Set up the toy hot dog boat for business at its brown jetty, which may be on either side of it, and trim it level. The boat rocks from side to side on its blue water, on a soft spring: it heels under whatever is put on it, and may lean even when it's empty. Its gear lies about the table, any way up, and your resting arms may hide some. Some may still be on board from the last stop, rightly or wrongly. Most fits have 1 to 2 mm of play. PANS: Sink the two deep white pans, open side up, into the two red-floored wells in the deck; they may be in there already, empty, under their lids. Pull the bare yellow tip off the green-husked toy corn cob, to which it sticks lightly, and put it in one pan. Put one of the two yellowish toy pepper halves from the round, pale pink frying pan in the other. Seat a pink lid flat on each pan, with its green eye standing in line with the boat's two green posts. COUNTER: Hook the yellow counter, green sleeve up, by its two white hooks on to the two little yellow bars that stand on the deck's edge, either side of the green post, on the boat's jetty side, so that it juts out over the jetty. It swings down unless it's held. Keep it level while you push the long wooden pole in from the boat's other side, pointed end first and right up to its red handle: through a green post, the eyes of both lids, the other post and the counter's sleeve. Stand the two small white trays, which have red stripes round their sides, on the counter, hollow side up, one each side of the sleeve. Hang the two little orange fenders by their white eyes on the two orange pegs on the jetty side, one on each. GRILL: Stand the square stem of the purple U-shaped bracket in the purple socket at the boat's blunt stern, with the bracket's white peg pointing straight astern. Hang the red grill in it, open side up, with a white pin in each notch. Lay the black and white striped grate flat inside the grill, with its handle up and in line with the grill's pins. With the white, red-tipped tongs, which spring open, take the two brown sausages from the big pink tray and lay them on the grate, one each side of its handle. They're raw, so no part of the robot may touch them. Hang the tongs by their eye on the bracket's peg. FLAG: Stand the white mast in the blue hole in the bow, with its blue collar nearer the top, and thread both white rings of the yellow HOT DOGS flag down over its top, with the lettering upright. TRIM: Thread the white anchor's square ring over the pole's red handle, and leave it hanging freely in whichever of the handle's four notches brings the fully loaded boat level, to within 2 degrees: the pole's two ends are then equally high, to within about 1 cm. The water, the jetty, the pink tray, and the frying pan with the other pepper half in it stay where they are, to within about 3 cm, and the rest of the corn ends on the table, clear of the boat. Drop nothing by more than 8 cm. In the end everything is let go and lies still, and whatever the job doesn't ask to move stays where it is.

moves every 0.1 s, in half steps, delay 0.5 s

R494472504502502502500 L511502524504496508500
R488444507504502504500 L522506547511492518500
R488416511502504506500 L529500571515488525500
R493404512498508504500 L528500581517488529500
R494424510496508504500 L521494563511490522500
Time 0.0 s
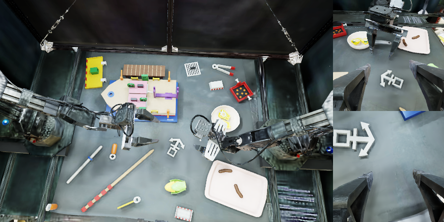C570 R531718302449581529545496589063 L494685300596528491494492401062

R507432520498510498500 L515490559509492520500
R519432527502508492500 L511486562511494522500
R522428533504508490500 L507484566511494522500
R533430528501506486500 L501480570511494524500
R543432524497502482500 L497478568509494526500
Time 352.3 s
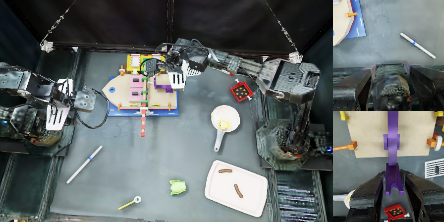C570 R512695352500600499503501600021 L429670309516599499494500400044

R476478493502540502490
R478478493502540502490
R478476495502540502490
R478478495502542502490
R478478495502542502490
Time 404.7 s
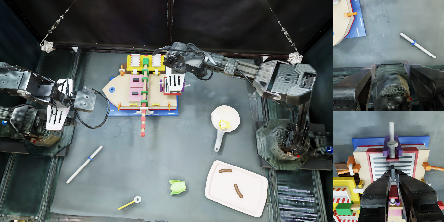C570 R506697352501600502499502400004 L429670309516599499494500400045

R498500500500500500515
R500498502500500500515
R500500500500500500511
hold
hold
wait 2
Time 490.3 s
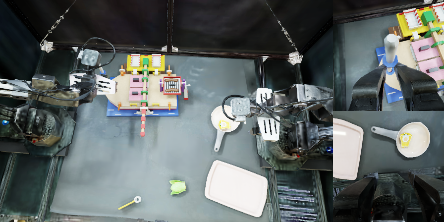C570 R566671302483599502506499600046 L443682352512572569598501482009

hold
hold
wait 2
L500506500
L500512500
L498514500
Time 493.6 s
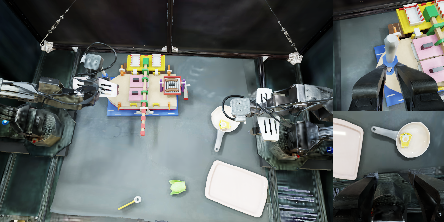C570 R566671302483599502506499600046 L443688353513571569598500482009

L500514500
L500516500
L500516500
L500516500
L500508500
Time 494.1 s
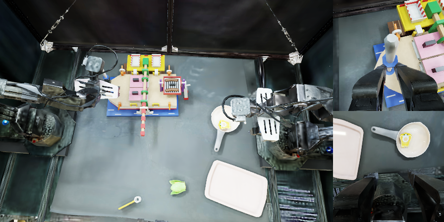C570 R566671302483599502506499600046 L443692353513571569598500482009

L500500500
L500500500500500500492
hold
hold
L500500500500500500516
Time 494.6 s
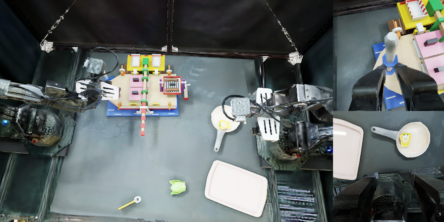C570 R566671302483599502506499600046 L443694353513571569598500482009

L500500500500500500516
L500500500500500500512
hold
hold
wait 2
L497488488
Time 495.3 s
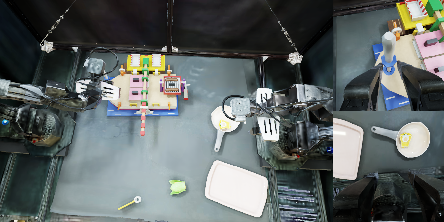C570 R566671302483599502506499600046 L443694353513571569598500482023

L495476474
L494454454
L497438438
L500452454
L503474476
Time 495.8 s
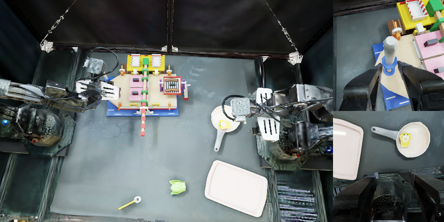C570 R566671302483599502506499600046 L443694353513571570598500482023

L504488492
L506492496
L508492496
L506492496
L506494496
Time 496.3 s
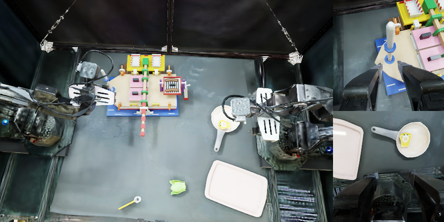C570 R566671302483599502506499600046 L441687345512570570599500483023

L504496496
hold
hold
hold
hold
hold
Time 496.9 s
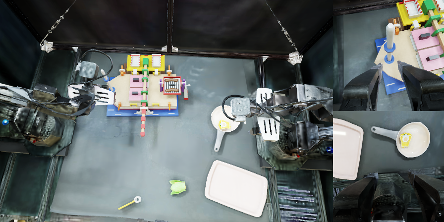C570 R566670302483599502506499600046 L441686345512571570599500483023

L519508477494508506500
L536514454488514511500
L530514461490512510500
L532516454488512511500
L538518446486514511500
L543518436485518513500
L543520428485520513500
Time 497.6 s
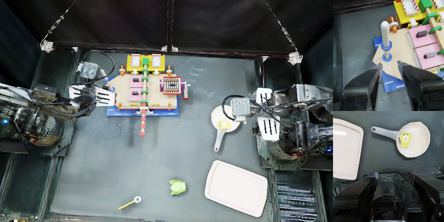C570 R566670302483599502506499600046 L443686342513572568598501480023

L539520426483520513500
L539520424482520511500
L526514449488512507500
L524514447488512507500
L527516439486514509500
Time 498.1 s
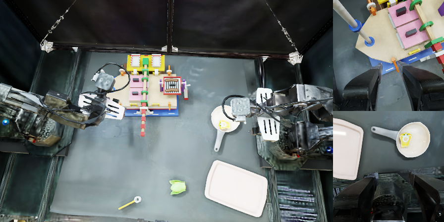C570 R566670302483599502506499600046 L451689330514580559594507468023

L531518425484518511500
L521514445490512506500
L517514445490512506500
L519516435488516509500
L522518421484520511500
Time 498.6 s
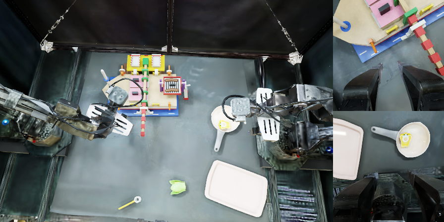C570 R566670302483599502506499600046 L458692317514586549589511455023

L515512445488514507500
L513512445488512507500
L513514433488514509500
L516518419486518509500
L511510441490512504500
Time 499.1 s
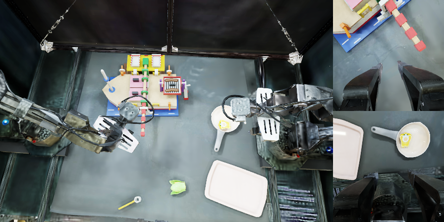C570 R566670302483599502506499600046 L463695303513591539581513443023

L507512442488512507500
L507514432486516507500
L506516420484518509500
L505510440488512505500
L503510440490512504500
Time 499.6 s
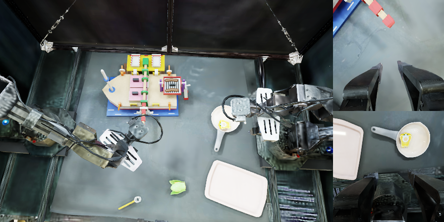C570 R566670302483599502506499600046 L466699289511595530573513433023

L503512432488516507500
L502514418484518509500
L499510440488512505500
L497506440488512505500
L497506430486516505500
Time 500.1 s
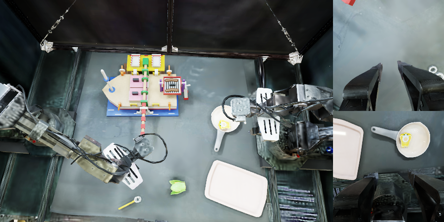C570 R566670302483599502506499600046 L467702275509597521564511424023

L496506422484518507500
L495504438488512505500
L496502450490508502500
L496504456490508502500
L494502458490508502500
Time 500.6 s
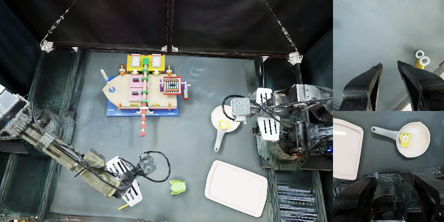C570 R566670302483599502506499600046 L467705261505599513554508416023

L494500462492506502500
L497500468494506502500
L497500474494504502500
L497498478494504500500
L499498480494502500500
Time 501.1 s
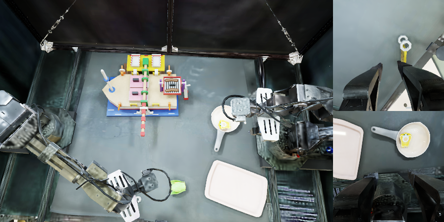C570 R566670302483599502506499600046 L466707250502600505545504411023

L497498480494502500500
L497498478494504500500
L499496482
L499494488
L502494492
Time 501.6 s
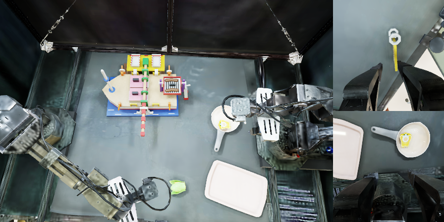C570 R566670302483599502506499600046 L465708244500600502540502409023

L502494494
L502494494
L502492494
L500494496
L500494498
